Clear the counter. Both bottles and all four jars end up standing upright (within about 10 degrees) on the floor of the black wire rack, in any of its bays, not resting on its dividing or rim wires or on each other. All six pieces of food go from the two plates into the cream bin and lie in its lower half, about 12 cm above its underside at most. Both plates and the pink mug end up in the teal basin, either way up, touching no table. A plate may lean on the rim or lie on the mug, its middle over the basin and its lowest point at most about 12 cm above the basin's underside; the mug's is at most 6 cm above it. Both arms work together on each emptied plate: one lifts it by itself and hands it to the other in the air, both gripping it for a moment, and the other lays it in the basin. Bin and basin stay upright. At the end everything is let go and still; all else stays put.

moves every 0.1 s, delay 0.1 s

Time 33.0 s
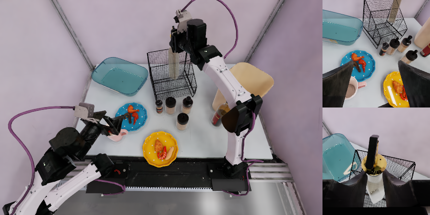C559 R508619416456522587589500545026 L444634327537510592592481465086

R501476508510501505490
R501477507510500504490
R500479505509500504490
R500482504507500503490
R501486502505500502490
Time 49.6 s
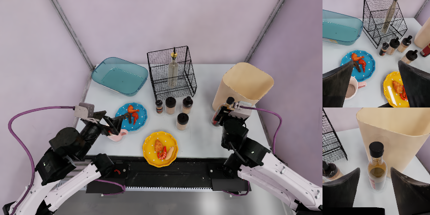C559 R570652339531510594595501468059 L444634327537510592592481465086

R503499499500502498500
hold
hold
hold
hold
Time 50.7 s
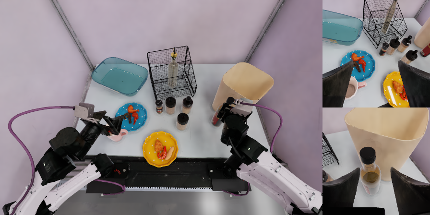C559 R575653343539510592592498461059 L444634327537510592592481465086

R494499519502494501500
R496499516502495501500
R495498514502494502500
R496498513502495502500
R498498513501496502500
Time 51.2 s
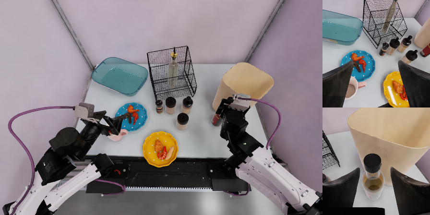C559 R575654348537510592593498463059 L444634327537510592592481465086

R498498512501496501500
R498498511501496501500
R497496508502496502500
R496495506503496502500
R496495504502496502500
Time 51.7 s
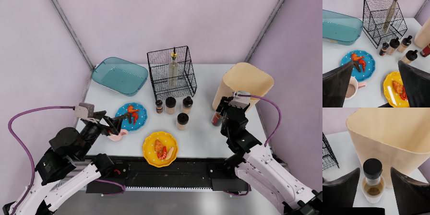C559 R576655351536511593593497464059 L444634327537510592592481465086

R497495503502497502500
R497496503502497501500
R497496502502498501500
R498497502
R499498501
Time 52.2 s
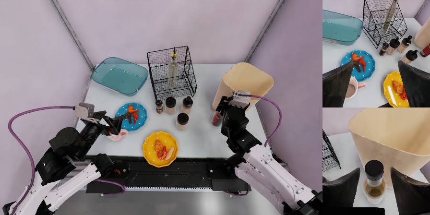C559 R575654351535510593594498465059 L444634327537510592592481465086

hold
hold
R500500500500500500460
R500501500499500500460
R500501500499500500460
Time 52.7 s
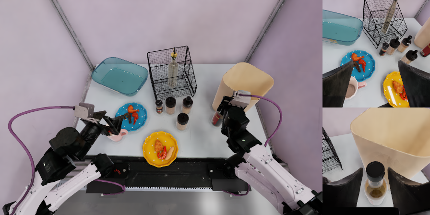C559 R575653352534509594594499466040 L444634327537510592592481465086

R500501500500500500469
R501501499500500500469
R501500499500500500469
R500501500
R500502500
R500502500
hold
R496493500
R491485500
R490471500
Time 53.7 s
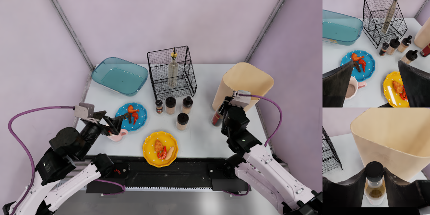C559 R575653352534509594594499466032 L444634327537510592592481465086

R490457500
R488443500502501502490
R486431500505502504490
R478420502508502505490
R473416503508501506490
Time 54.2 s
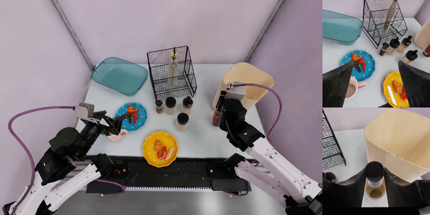C559 R568644353529515594596492472032 L444634327537510592592481465086

R470421514507498505490
R471426523506496505490
R477439531505494505490
R478450533505491505490
R480456534505488505490
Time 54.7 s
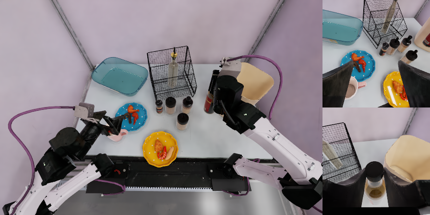C559 R555622362522514596597494478032 L444634327537510592592481465086

R485462524506490504490
R482460526507488504490
R480457530508487505490
R479452537509486506490
R483454530509489506490
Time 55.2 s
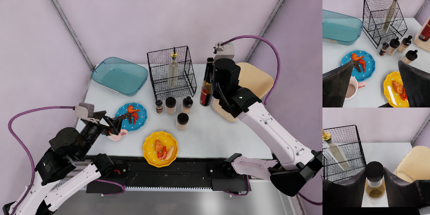C559 R550620374511519598599493490032 L444634327537510592592481465086

R481454529510488505490
R479453530510488505490
R478449537511487506490
R483451530511490506490
R482453529511490505490
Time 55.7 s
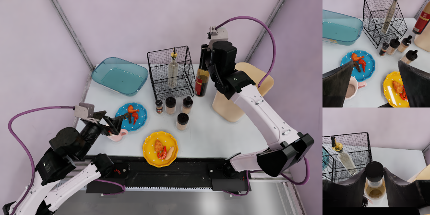C559 R543617388498521598600495503032 L444634327537510592592481465086

R480453529512491505490
R478449536512490505490
R483451529513493505490
R483453529512493505490
R483454529512494505490
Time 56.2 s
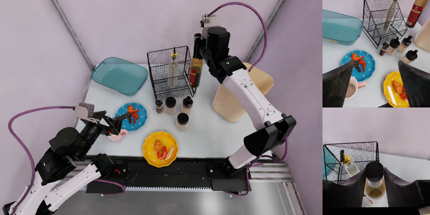C559 R537615402489523597599496512032 L444634327537510592592481465086

R481449534513494505490
R486451525513495505490
R488457520512496505490
R491459516511496504490
R491456517512497504490
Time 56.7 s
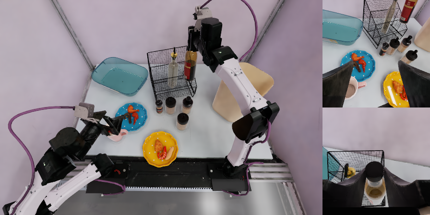C559 R531614413483523596598497518032 L444634327537510592592481465086

R493455513513498505490
R496461508512498505490
R499465504512499504490
R499464503513499505490
R499464504513500505490
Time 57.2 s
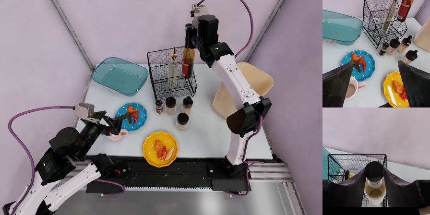C559 R529615418481523595598498520032 L444634327537510592592481465086

R499467505513500505490
R499470506513500504490
R498472507513500504490
R499474506512500504490
R499474504511500504490
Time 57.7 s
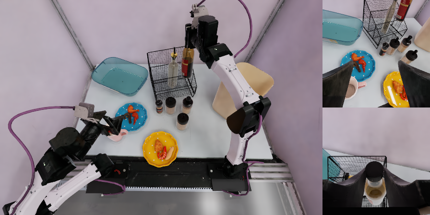C559 R528615419481521596598498520032 L444634327537510592592481465086

R500474503510500504490
R500473501509500503490
R500474500509500503490
R500474500509500503490
R500474500509500503490
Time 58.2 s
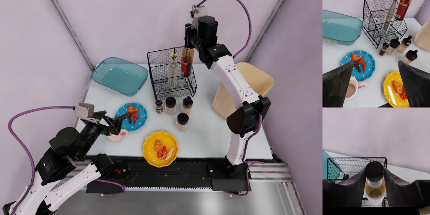C559 R528615420481519596598498520032 L444634327537510592592481465086

R500474500508500503490
R500474500508500503490
R500475499507500503490
R500477499507500503490
R501480499506500502490
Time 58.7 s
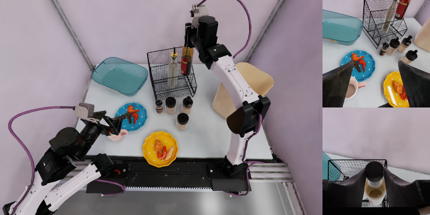C559 R528614421481517597598499520032 L444634327537510592592481465086

R501482498504500502490
R501486497503500501490
R501489497
R501494497
R501497497
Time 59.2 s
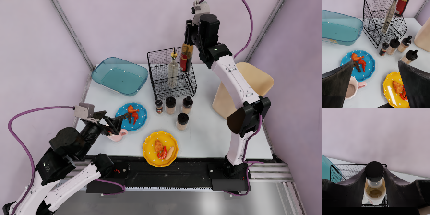C559 R528610421481512597598499520032 L444634327537510592592481465086

R501497498
R501498498
R501498498
R501500498
R501501498
R501501498
R501501498
R501501498
